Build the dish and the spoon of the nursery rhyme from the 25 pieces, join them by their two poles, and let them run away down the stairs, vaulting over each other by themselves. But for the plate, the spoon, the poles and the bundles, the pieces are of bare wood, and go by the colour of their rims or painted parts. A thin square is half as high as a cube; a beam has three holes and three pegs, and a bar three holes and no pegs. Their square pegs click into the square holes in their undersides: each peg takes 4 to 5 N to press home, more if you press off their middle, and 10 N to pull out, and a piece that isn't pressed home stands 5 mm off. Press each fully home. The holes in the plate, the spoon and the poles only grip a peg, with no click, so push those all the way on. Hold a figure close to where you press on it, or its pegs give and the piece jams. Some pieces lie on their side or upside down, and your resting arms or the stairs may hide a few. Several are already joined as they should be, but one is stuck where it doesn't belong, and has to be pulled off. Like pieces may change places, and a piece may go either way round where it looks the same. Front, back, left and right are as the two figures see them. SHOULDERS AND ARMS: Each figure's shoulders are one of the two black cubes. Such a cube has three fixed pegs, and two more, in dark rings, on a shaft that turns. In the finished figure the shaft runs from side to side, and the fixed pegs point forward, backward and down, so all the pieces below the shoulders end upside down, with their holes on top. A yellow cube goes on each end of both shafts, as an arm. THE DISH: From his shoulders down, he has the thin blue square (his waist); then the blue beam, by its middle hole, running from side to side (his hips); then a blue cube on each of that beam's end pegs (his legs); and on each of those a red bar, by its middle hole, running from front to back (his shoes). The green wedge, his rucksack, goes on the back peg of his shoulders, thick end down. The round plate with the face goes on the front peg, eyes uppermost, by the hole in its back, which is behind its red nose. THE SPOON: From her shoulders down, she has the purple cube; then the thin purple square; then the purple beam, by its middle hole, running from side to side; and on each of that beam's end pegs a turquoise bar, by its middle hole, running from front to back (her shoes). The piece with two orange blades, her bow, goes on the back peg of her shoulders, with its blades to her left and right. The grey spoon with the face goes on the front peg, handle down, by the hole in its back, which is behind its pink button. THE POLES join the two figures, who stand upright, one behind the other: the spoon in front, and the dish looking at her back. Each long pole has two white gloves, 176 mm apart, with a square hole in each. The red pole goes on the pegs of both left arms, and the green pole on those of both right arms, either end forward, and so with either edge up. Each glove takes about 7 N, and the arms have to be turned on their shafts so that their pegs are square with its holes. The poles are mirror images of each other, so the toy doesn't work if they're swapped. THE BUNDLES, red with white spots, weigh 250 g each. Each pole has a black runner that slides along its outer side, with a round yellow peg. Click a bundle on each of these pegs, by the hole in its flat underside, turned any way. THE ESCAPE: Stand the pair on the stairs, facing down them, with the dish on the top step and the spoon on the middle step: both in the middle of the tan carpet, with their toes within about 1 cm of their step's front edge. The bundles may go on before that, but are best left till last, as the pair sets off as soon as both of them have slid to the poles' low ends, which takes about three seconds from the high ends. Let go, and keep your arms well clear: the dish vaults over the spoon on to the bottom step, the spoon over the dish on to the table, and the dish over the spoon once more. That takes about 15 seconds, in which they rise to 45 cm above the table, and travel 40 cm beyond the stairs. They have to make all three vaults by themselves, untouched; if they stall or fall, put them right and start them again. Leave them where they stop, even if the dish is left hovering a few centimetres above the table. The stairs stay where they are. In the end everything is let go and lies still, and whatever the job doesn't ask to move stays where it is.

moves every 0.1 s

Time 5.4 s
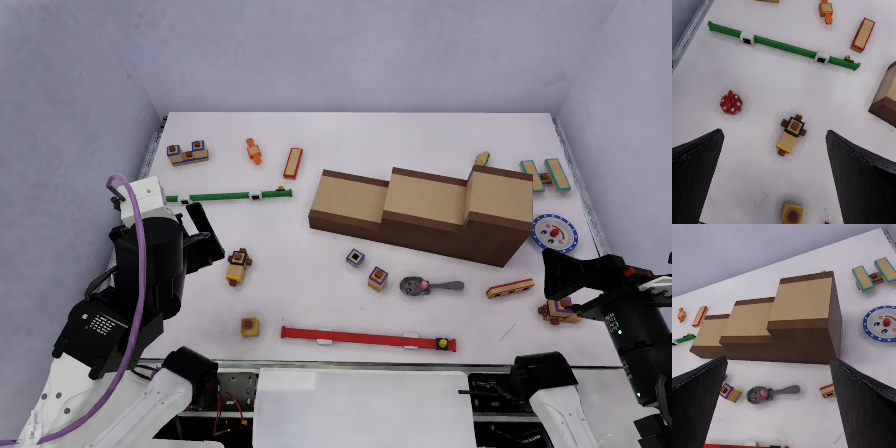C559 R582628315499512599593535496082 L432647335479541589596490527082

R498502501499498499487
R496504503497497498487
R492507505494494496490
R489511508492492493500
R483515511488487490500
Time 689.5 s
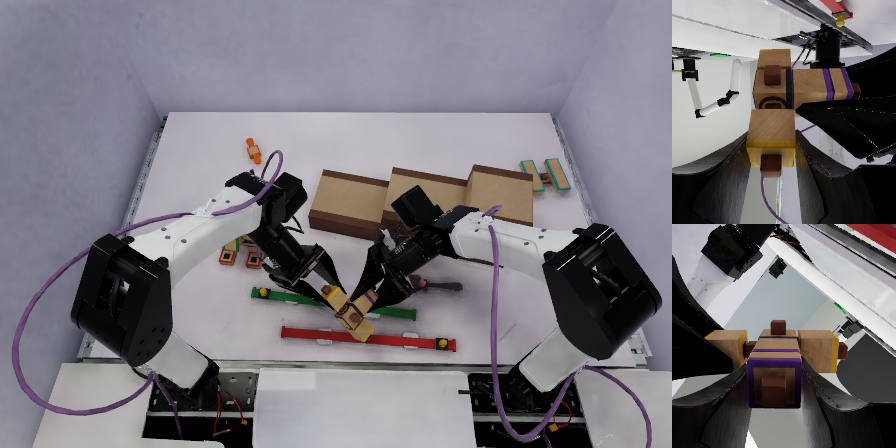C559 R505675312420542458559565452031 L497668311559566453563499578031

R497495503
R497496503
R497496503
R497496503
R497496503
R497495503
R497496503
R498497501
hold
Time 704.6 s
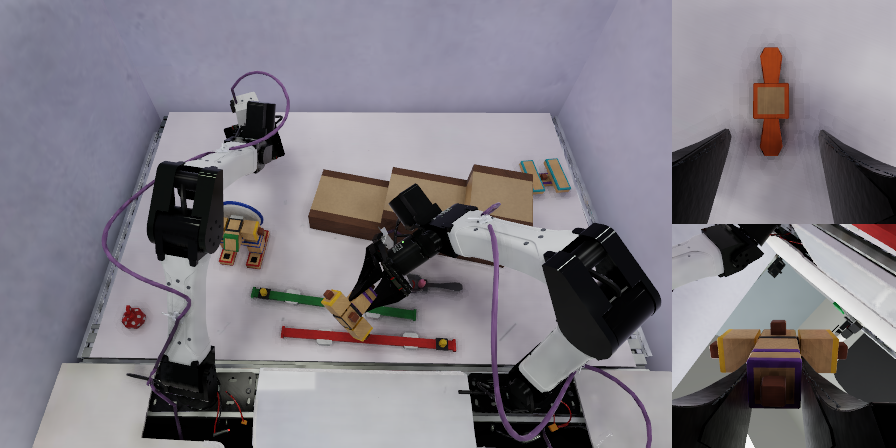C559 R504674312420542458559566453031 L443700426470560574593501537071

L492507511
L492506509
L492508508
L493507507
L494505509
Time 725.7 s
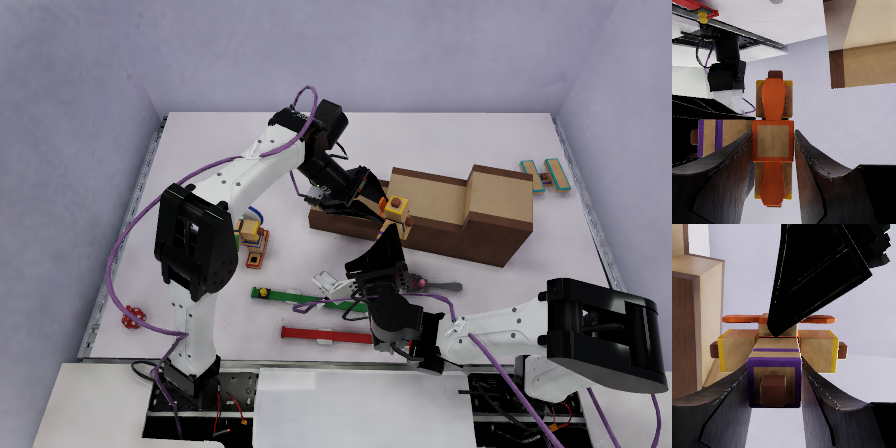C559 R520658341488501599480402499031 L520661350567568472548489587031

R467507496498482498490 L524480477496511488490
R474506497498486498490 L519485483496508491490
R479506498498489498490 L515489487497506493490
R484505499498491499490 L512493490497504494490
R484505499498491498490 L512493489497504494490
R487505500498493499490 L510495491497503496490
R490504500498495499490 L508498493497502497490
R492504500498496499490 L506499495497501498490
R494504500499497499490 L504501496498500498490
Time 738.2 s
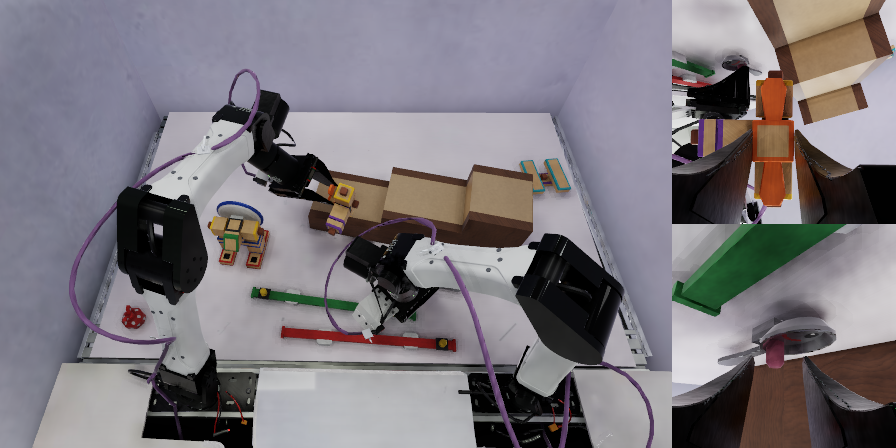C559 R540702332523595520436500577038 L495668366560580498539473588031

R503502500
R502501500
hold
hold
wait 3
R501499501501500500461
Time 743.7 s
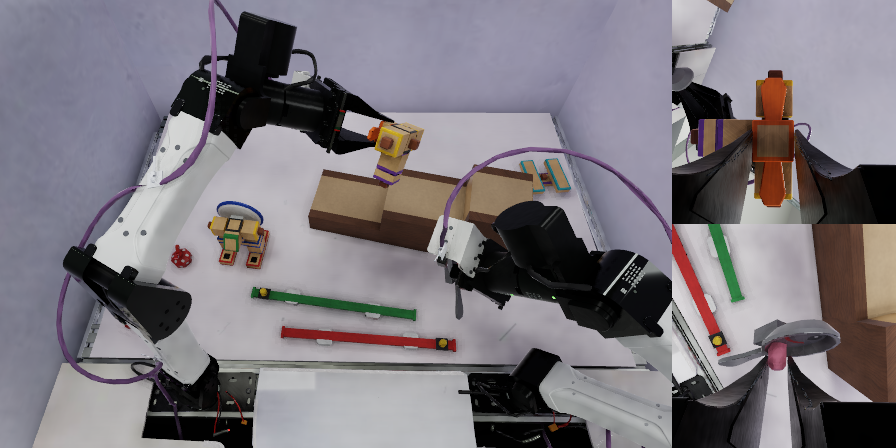C559 R548653318451575545540474588014 L517609354587545520530420552031

R494464496503508522490 L518513482502508494490
R494462497504508523490 L516516480501507495490
R494459497505508524490 L516516480502507495490
R493458497505508524490 L515516479502507495490
R493454497506507525490 L513516477502507495490
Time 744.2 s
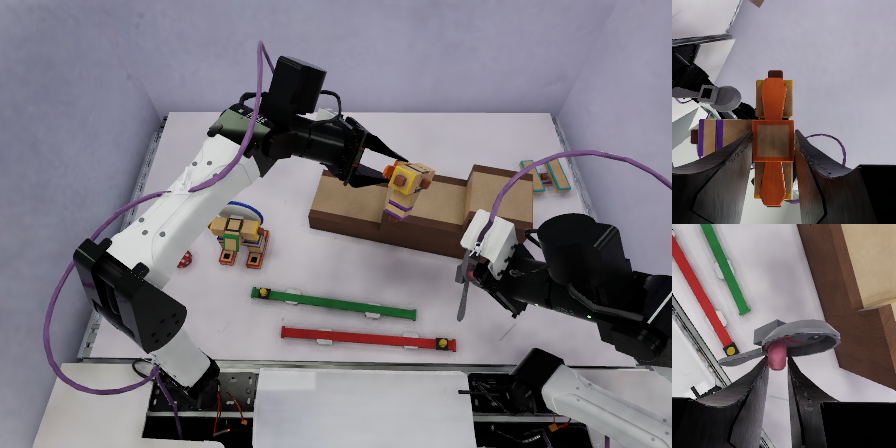C559 R551647314444564553554480582014 L523625349587549510536425555031

R493452498507507525490 L512514478502506495490
R493453500507506524490 L510512478502505494490
R491457500507504522490 L508503481503505494490
R489460503507504520490 L506498483503504494490
R486463504507502519490 L505494485504503494490
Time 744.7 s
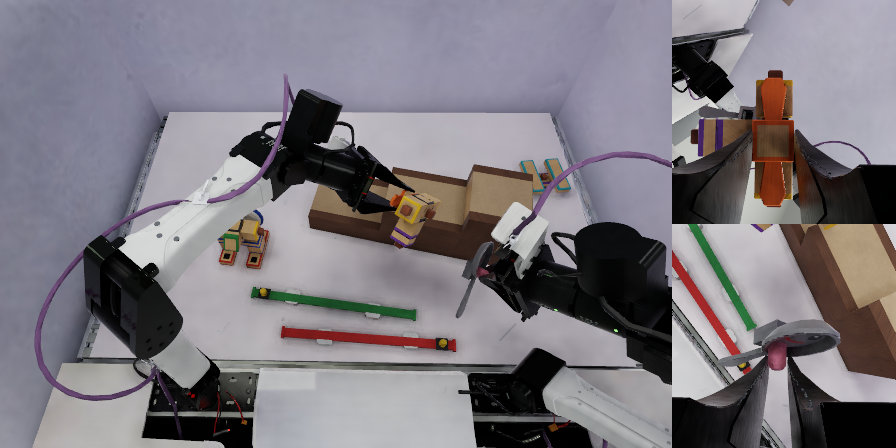C559 R552641313441555559563486576014 L526636343586550504540427556031

R485463505507502518490 L504495485503503494490
R486464506508501516490 L503495484503503495490
R487466505508501515490 L502493487503503495490
R488467505508500514490 L501489489503502494490
R487469506508500513490 L502488489503502494490
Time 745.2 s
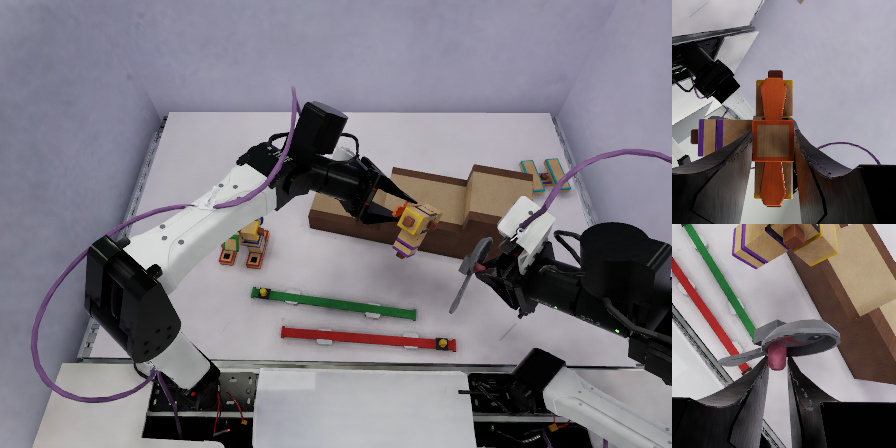C559 R550638314439551561566490575014 L527640340586551502541428556031

R486471508507500512490 L503488487503502494490
R484472509507500512490 L504488486503502494490
R484474509507499511490 L504487486503502495490
R485475508507499510490 L502486490503501495490
R487477507506499509490 L500485493504501495490
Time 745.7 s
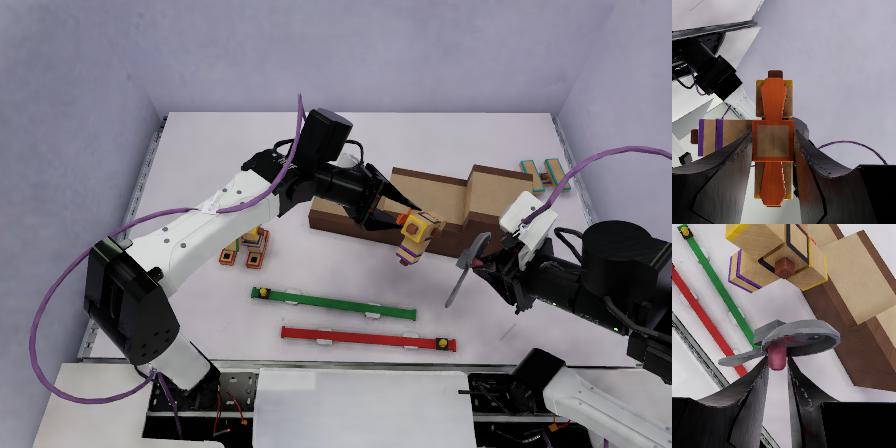C559 R549636315438548562566490574014 L529641338587550500542428556031

R488479506505499509490 L499485495504500495490
R488479506505499508490 L498485495504500495490
R489479505505499509490 L498485495504500495490
R489479505505499509490 L498486494504500495490
R489479505505499509490 L498486494504500495490
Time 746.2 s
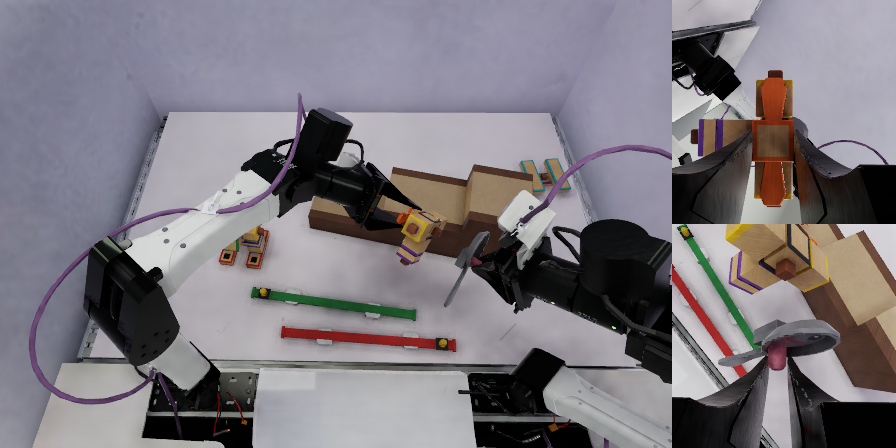C559 R549637315438548562566490574014 L529640338587550500541428556031

R489479505505499509490 L498486494503500496490
R489479505505499509490 L499486495503500496490
R489479505505499509490 L499486495504500496490
R489479505505499509490 L499486495504500496490
R490480504505499508490 L499486495504500496490
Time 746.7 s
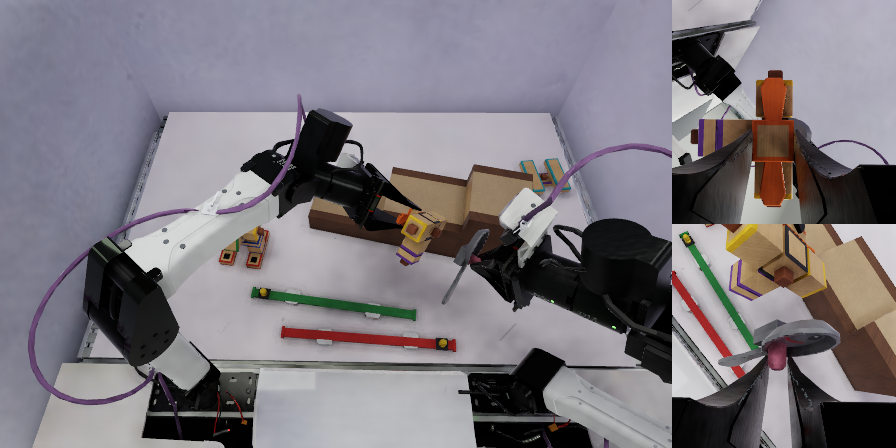C559 R548635316437545563567491574014 L529641338587550500541428556031

R493483504505499506490 L498486495504500496490
R494487502504499504490 L499486495504500496490
R496489501503499503490 L499487495503500496490
R496491500502499503490 L499490496502500497490
R497491501502499503490 L499493497502500497490
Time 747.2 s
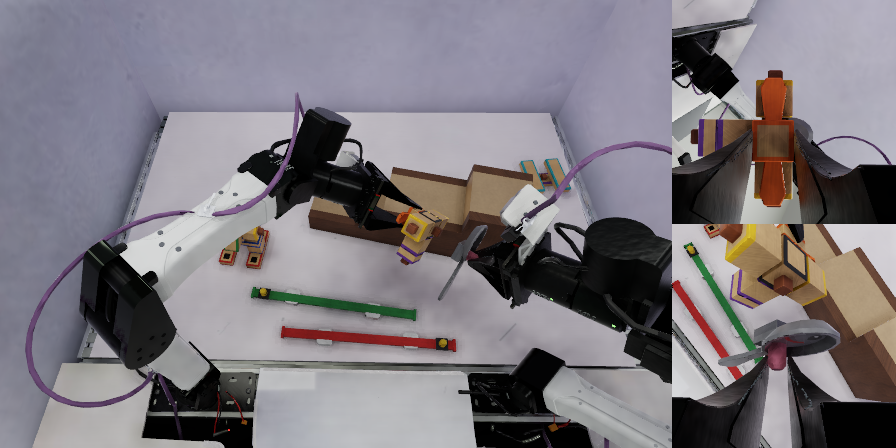C559 R547634317436543563567491574014 L529639337588548501540426555031

R497491501502500503490 L499493497502500497490
R498491501503500503490 L499493497502500497490
R497491500503499502490 L499493497502500497490
R498491501503499502490 L499493497502500497490
R498492500502499502490 L499493497502500497490
R498492501502499502490 L499493496502500498490
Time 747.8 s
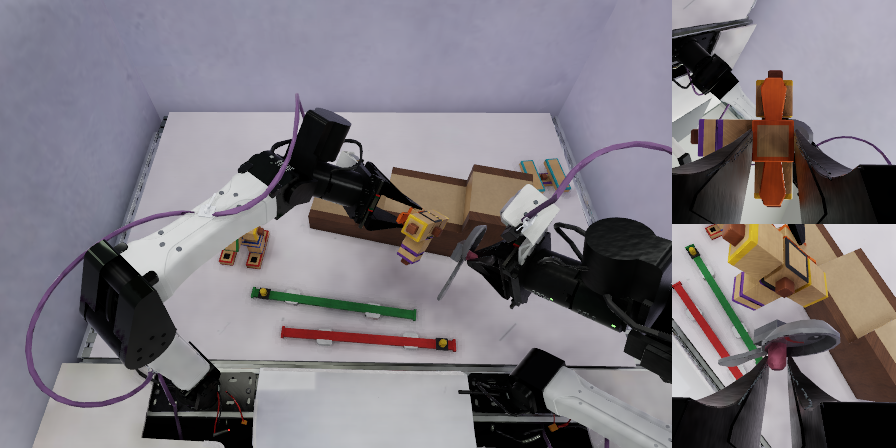C559 R546633316435543563567492574014 L529639337588548501540426555031

R498492501502499502490 L499492496502500498490
R498492501503500502490 L499492496502500498490
R498492500503499502490 L499492497502500498490
R498492502502499502490 L498492497502500498490
R497493503502500503490 L498492497502500498490
R495495506501499503490 L498492497502500498490
R493497508501499504490 L498492497502500498490
R492500510500499504490 L498492497502500498490
R491503509500498503490 L499493497
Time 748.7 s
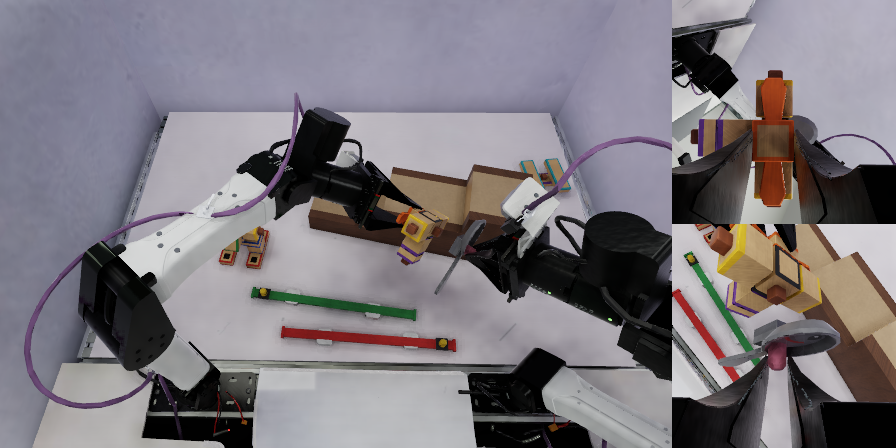C559 R546633319435541564568494573014 L529638337588547501539426554031

R491503506500497502490 L499495498
R492502504500497502490
R493501504500497502490
R493501504501497502490 L501502500
R493502504 L501502500
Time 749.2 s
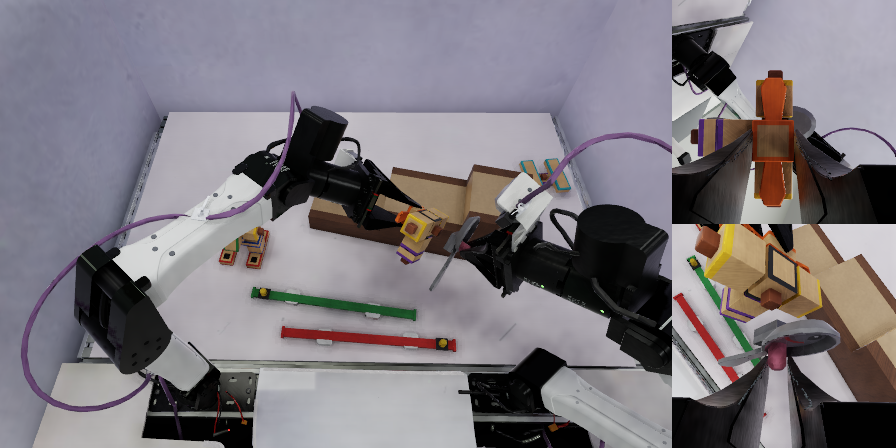C559 R544634321434541563568496573014 L528636336588547502539425553031

R492502504 L501502500
R492501504 L501502500
R493500504 L501502500
R494500503
R495501503
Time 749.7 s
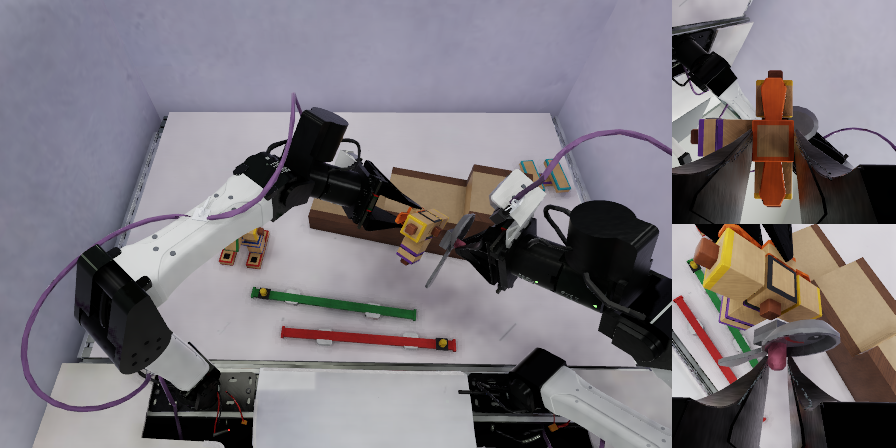C559 R543634322434541563567496574014 L529637336588547502539425553031

R495501502
R496501501
R497501501
R497501501
R497501501
R497501500
R497501500
R497501500
R497501500
R497501500
R497501500
R497501500
R497501500
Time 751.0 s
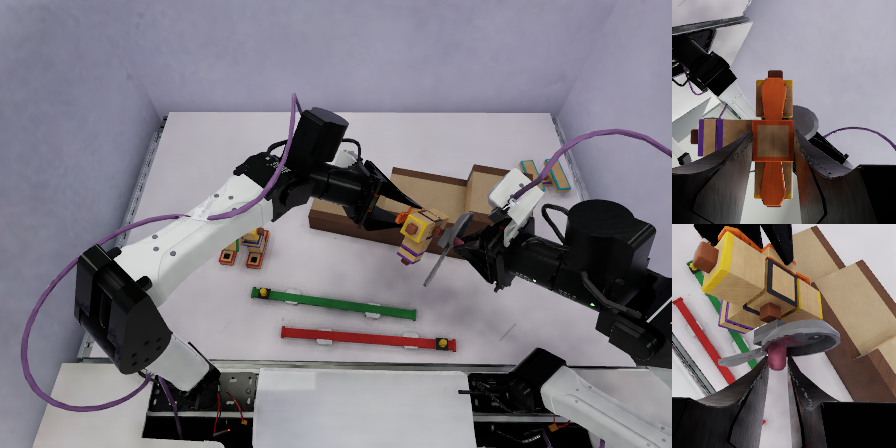C559 R543634323433540563567496574014 L529637336589546502538425553031

R498500500
hold
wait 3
R499496496
R499493493
R499493494
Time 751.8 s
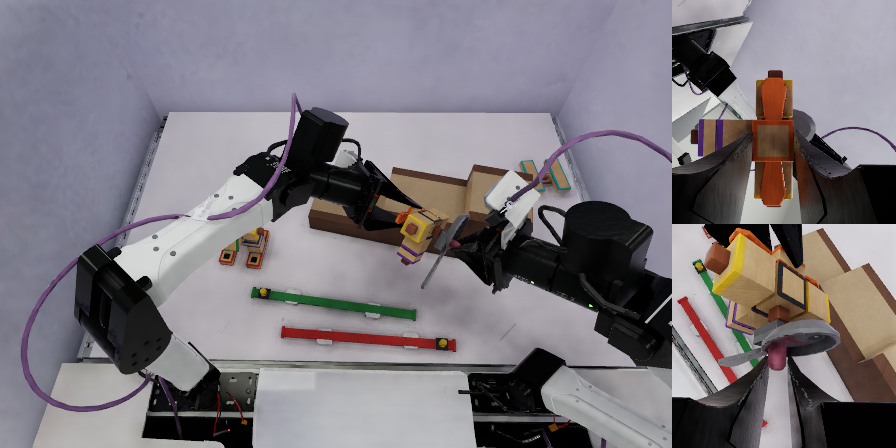C559 R541634321431540561565496576014 L529637336589546502538425553031

R501493498
R503493501500503500490
R504493502500504500490
R504493501500503501490
R504492500500503501490
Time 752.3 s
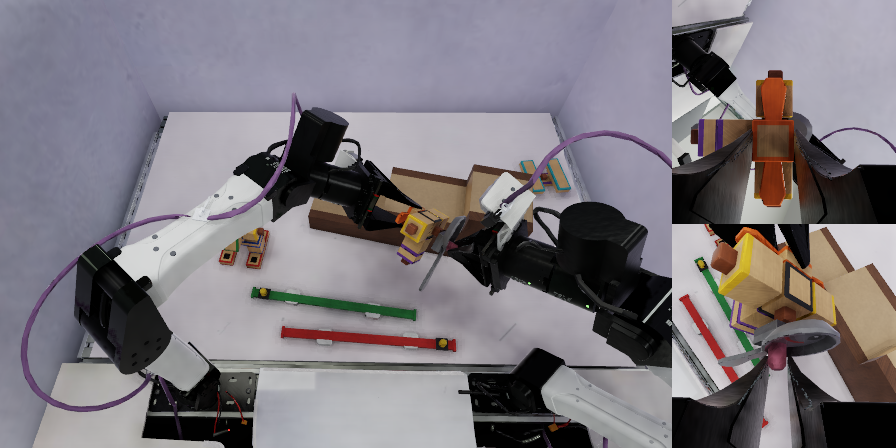C559 R540635321431541560564495576014 L529637336589546502538425553031

R504491500
R504492500
R504492500
R504492500
R504492500
R504492500
R504492500
R504492500
R503496500
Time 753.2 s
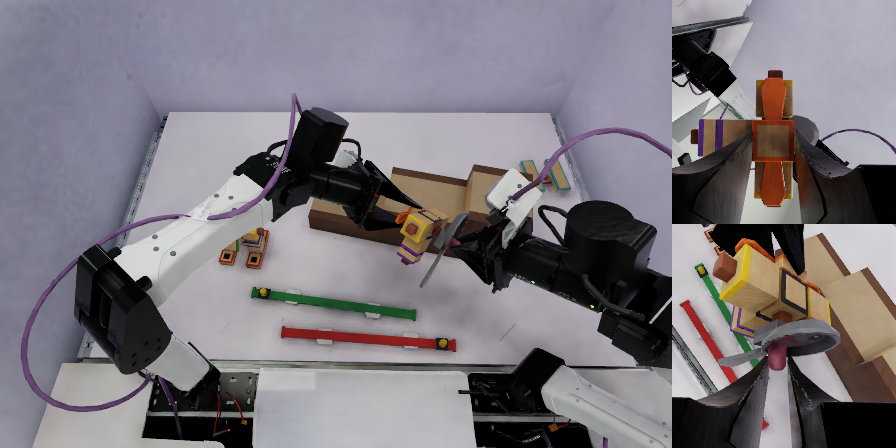C559 R541632321432539562566496575014 L529637336589546502538425553031

R502501499
R502504499
R502504499
R501504499
R501503499
R501503499
R501503499
R501503499
R501503499
R501503499
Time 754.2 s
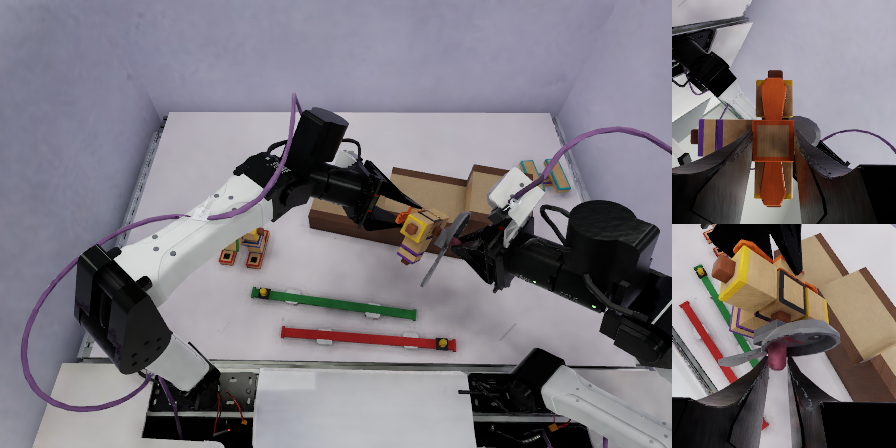C559 R541632321432539562566496575014 L529637336589546502538425553031

R501503499
R501502500
R500501500
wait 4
L502499498
L503499495
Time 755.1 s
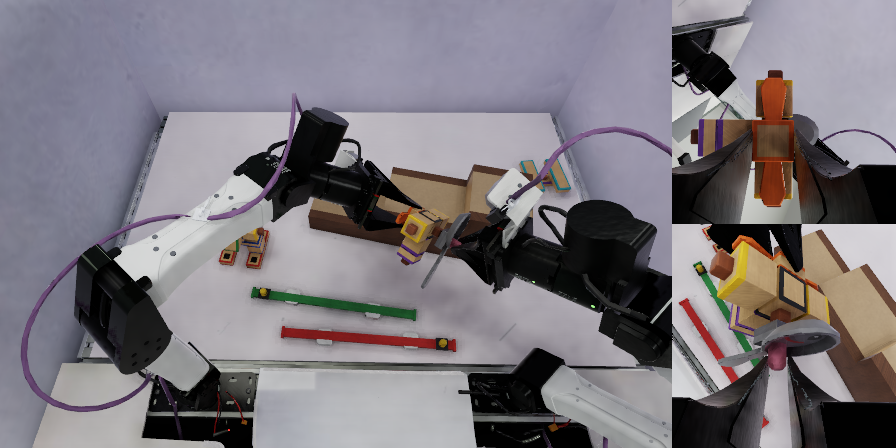C559 R541633321432540562566496575014 L529637336589546501539425553031

L504499494
L503499496
L502498499
L501497501
L501497501
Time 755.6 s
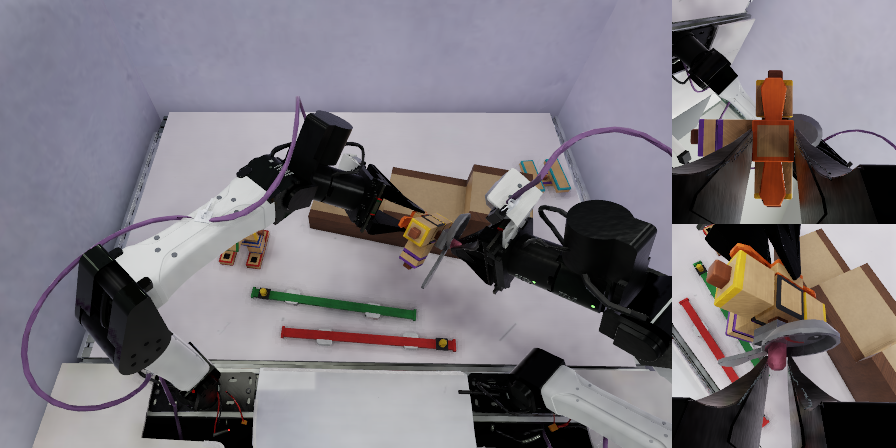C559 R541633321432540562566496575014 L530637335588547500539426554031

L501497501
L501497501
L501497501
L501497501
L500497501
L500498501
L499498501
L499498501
L499498501
L499498501
L499498501
L499498501
L499498501
R499500501 L499499501
R497500502 L500500500
R493496505502500502490 L503497492500503499490
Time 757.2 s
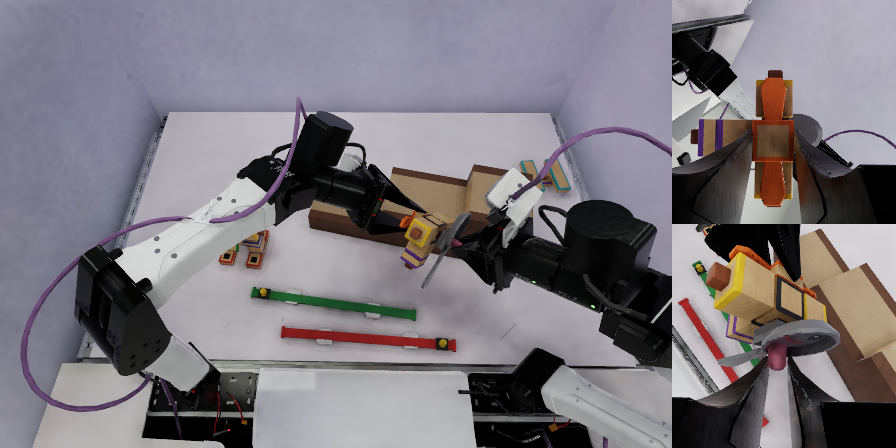C559 R541633321433540562566496575014 L530637335588547501539425554031

R489492509503499503490 L506494484499507497490
R487488511505499505490 L508491478498510496490
R484484514506499506490 L510488471498513495490
R484483514507499507490 L510488468497514494490
R485482514507499507490 L509487467497515494490
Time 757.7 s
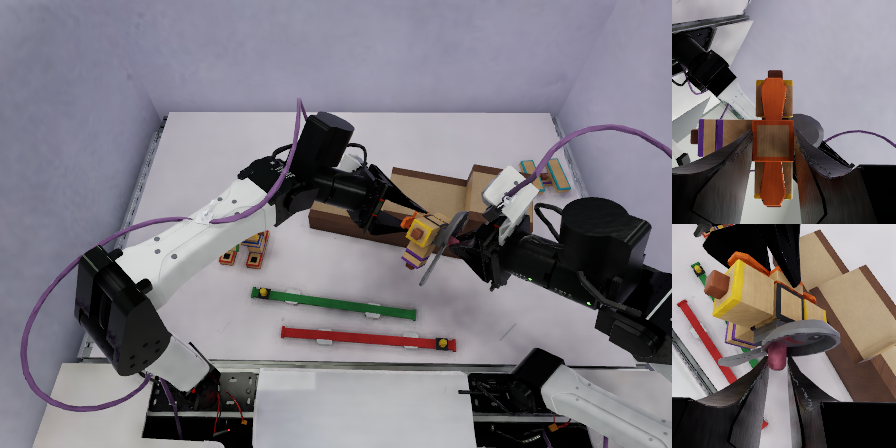C559 R540633322433540562567496574014 L530637335589546502539425554031

R485482513507499507490 L509487468497514494490
R485482513507499507490 L509487468497514494490
R488486511506500506490 L507490475498511495490
R491489509504500504490 L505492480498509496490
R493492507504500504490 L504494485499507497490
R492492506503499504490 L504494485499507497490
R494493505503499503490 L503496488499506498490
R495495504502499503490 L502496490499505498490
R497496503502500502490 L501498493499504499490
R498497502 L501499495499503499490
R498499500501500501490 L500500498500502500490
R500500499500500500490 L499500500500501500490
L499500500
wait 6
R500500500500500501516
R500500500500500501516
R500500500500500501515
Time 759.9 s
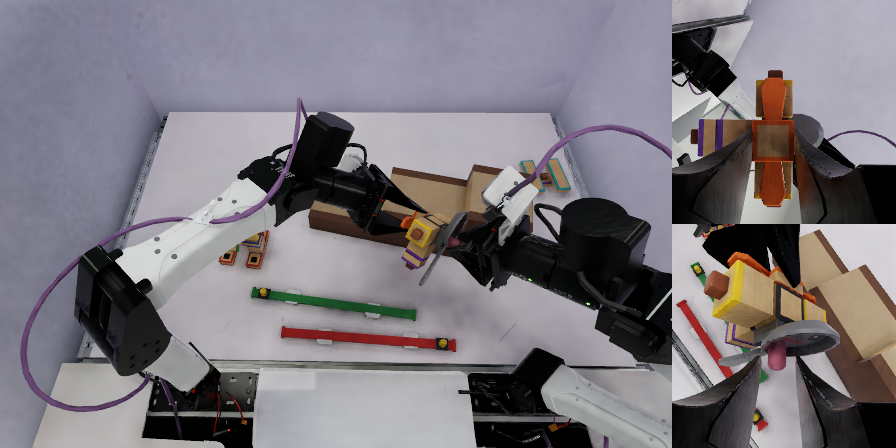C559 R540633322433540562567496574027 L530637335589546501539425553031

hold
hold
hold
hold
hold
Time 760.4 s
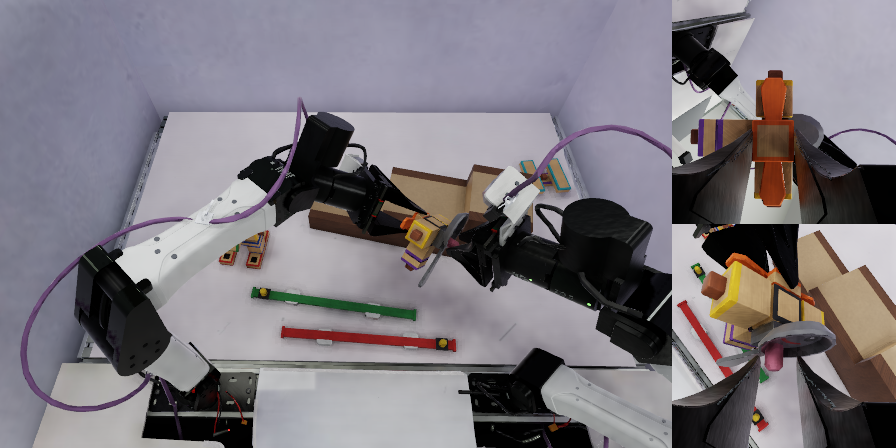C559 R541632322433540563567496574028 L530637334589546500539425553031

hold
R502502498
R505503496
R512504492
R517506489
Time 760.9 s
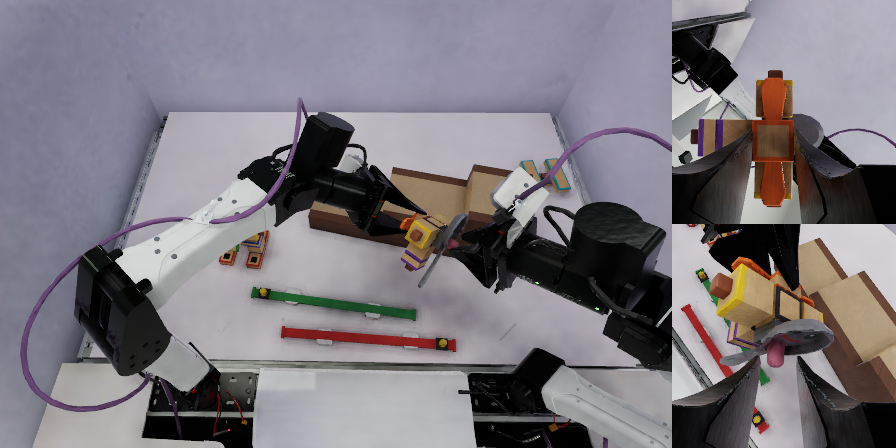C559 R542630321432536563567496574028 L530637334589546500539425553031

R528508494495507496500
R535511499492512494500
R536511511489517492500
R533506519488519493500
R528504525487520493500
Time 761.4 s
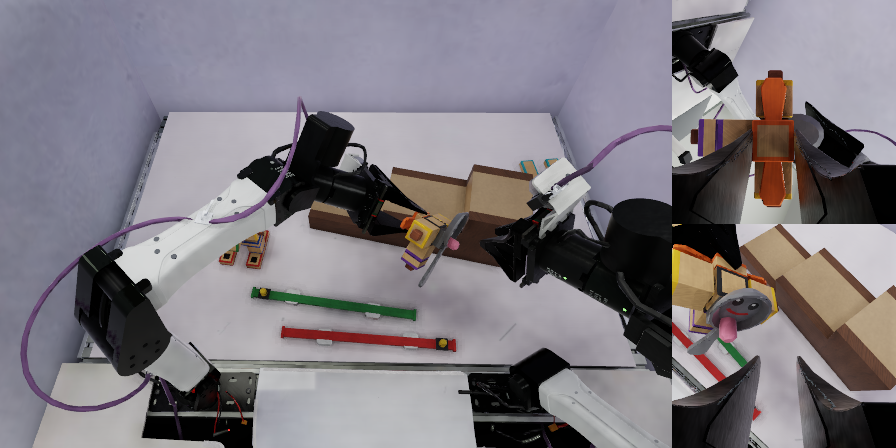C559 R554629325446540574580498559028 L530637334589546500539425553031

R525507529486520494500
R526509531485522495500
R530507531486524496500
R533505531488525497500
R534504531488526497500
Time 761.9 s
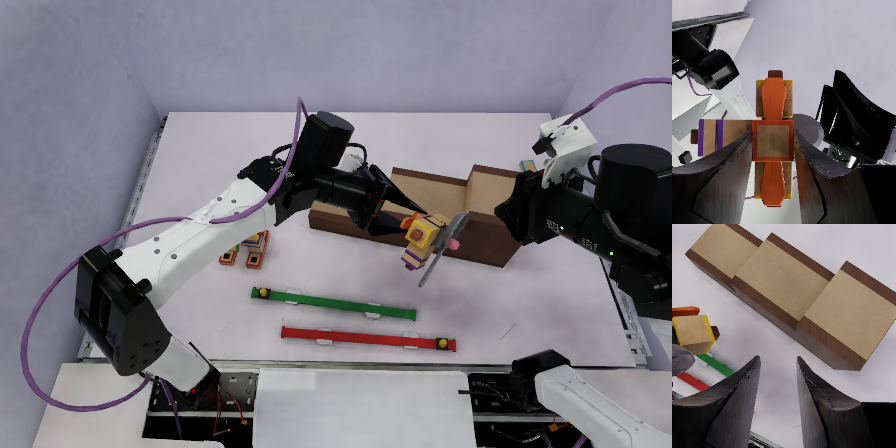C559 R563629338467552579593503536028 L530637334589546500539425553031

R535506531488526497500
R535506530488526498500
R536508530488527498500
R537509528489527499500
R536509527489528499500
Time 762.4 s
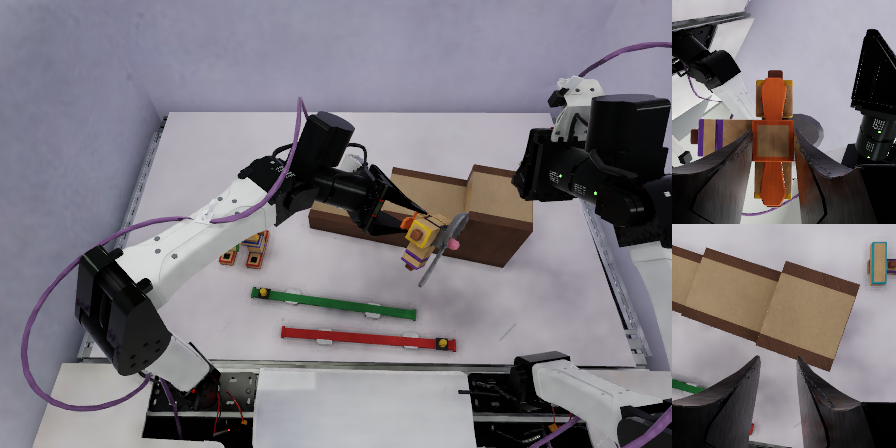C559 R574631353491562578600506506028 L530637334589546500539425553031

R536509526490528499500
R535508525491528500500
R535510526491529500500
R535514525490529500500
R534514525491529500500
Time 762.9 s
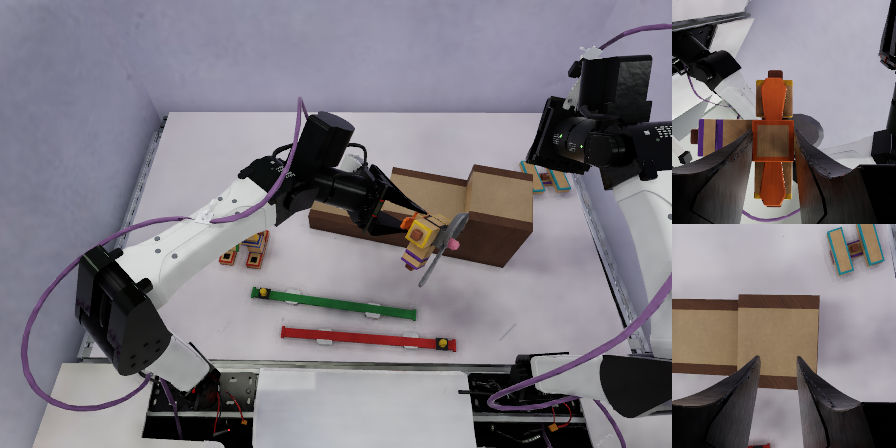C559 R584633366512568572597508475028 L530637334589546500539425553031

R533516525491530501500
R532517524492530501500
R531519525492530501500
R530522524492530500500
R529525524492530500500
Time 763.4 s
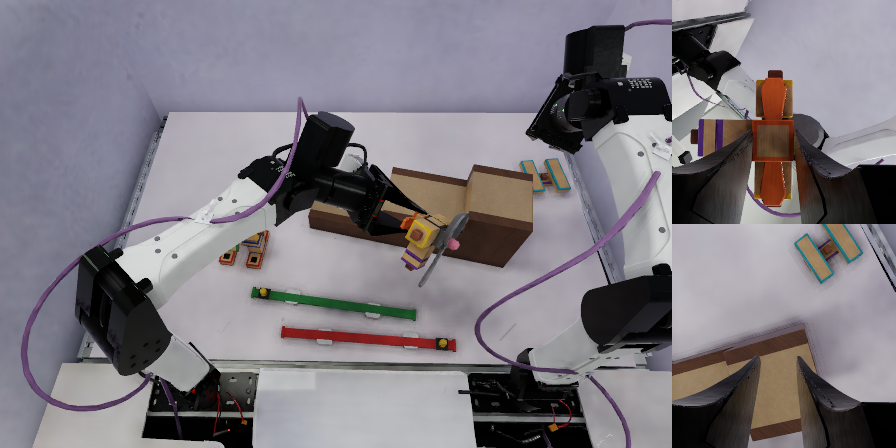C559 R593639380530573561584510446028 L530637334589546500539425553031

R529527523492531500500
R524520511493524499500
R524522509493523498500
R524524508493523498500
R522519507494520498500
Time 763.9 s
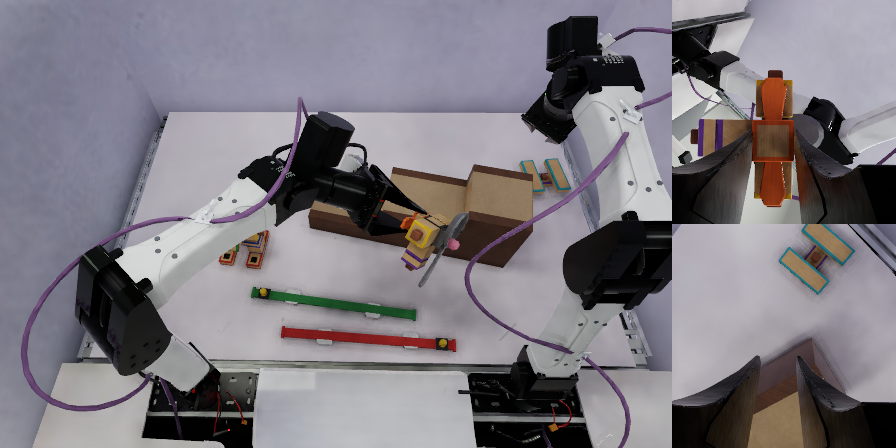C559 R598647391541576549567512426028 L530637334589546500539425553031

R524528509493521498500
R524534507491522498500
R523529505492520498500
R524533505491521498500
R525537501490521498500
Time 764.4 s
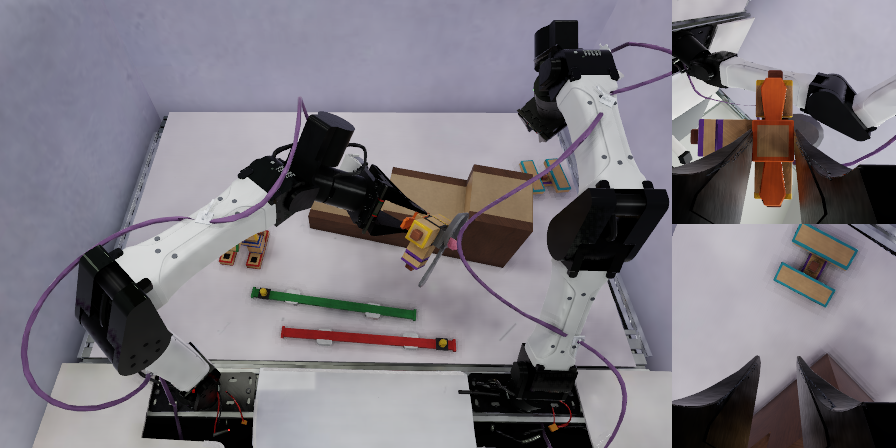C559 R603658400548579538549511414028 L530637334589546500539425553031

R525534499491520497500
R525539497490520497500
R525541495489521497500
R525540495490520497500
R526543493489520496500
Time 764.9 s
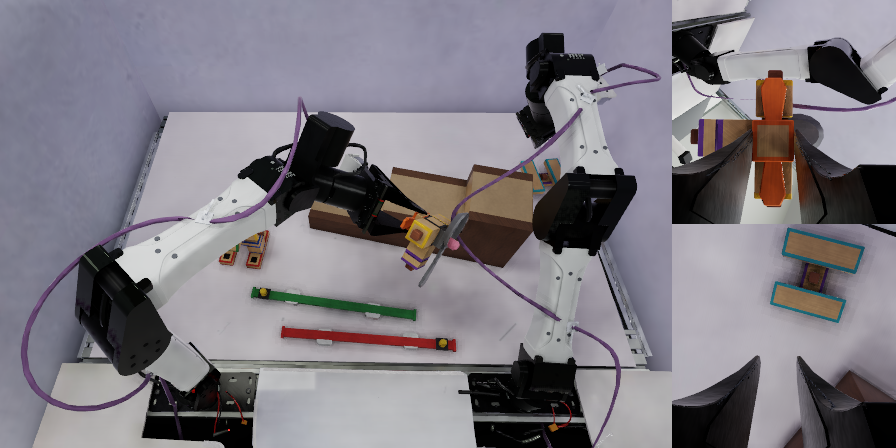C559 R609673406552582525530510405028 L530637334589546500539425553031

R526543486488518496500
R525538485489517496500
R522529483490514495500
R520522484491511495500
R518518483491508495500
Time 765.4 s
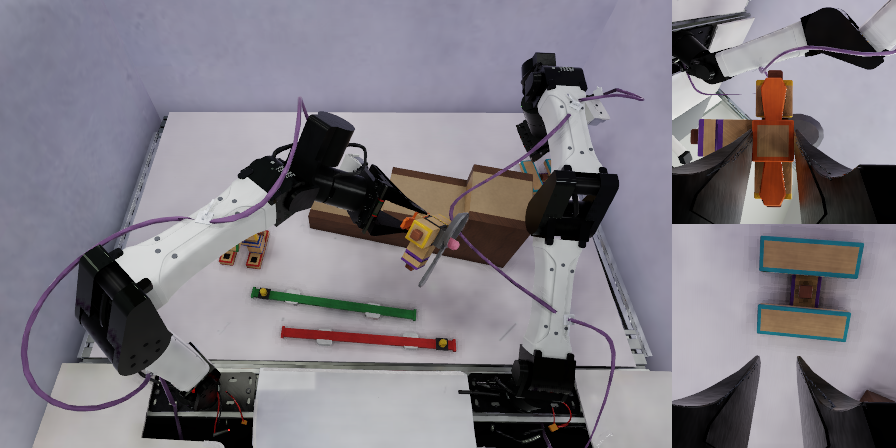C559 R614686408553584513514507401028 L530637334589546500539425553031

R517515483491507495500
R517514483491506495500
R516514483491505494500
R515514482490504495500
R514510482491503494500
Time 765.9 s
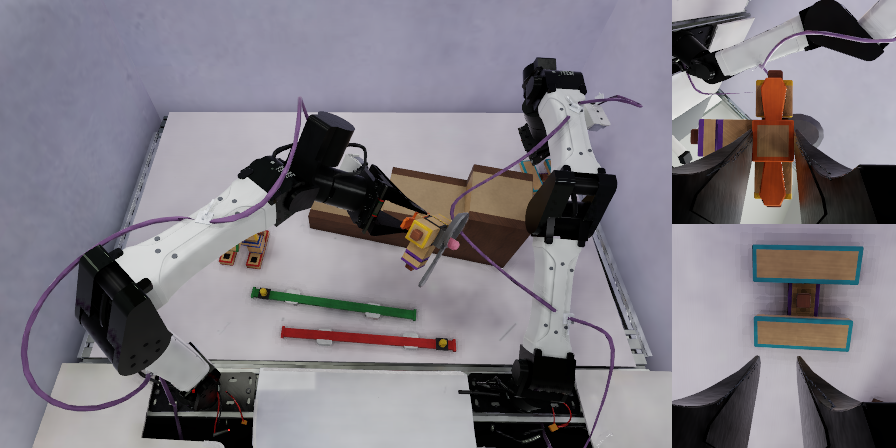C559 R616689408554584511510507401028 L530637334589546500539425553031

R514512483491503495500
R515514483490502495500
R515511484491502495500
R514510484491502495500
R512510484491502495500
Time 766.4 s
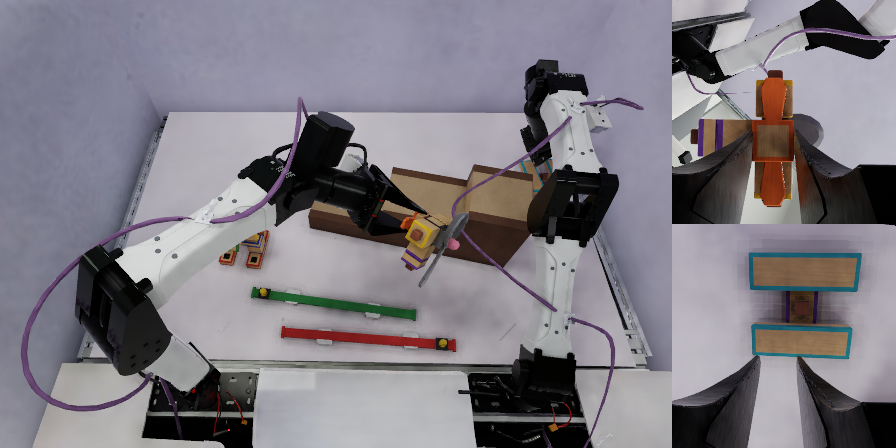C559 R618690408554584510508507401028 L530637334589546500539425553031

R510511483491501495500
R510510483491501495500
R510510483490501495500
R510501485492501495500
R510499486493501495500
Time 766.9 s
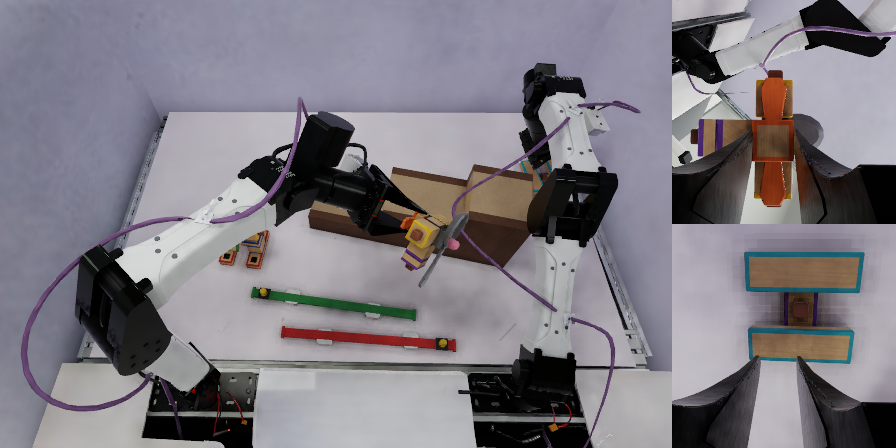C559 R618692408554584510508506401028 L530637334589546500539425553031

R509501483492501495500
R509503482491501495500
R509504482491501495500
R509503482491501495500
R509503482491501495500
R509503482491501495500
R509503482491501495500
R509503482491501495500
R508503482491501496500
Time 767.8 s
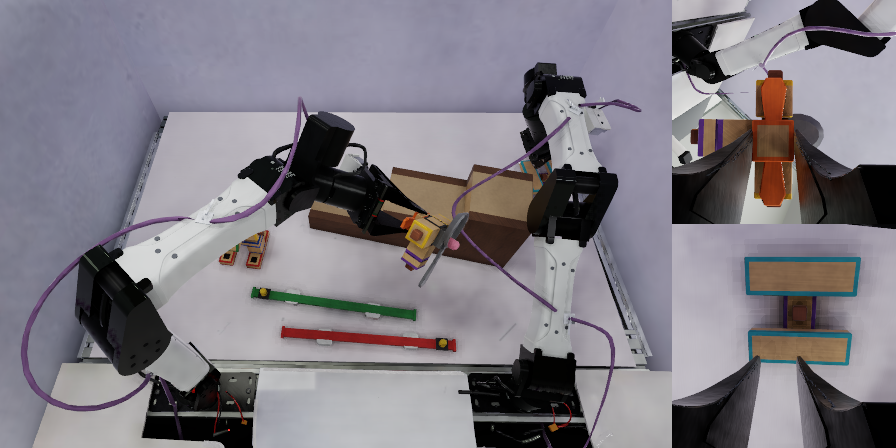C559 R619692407556583508508505400028 L530637334589546500539425553031

R507504484492501497500
R504504488494500498500
R503504491495500499500
R502504493496500499500
R501500496
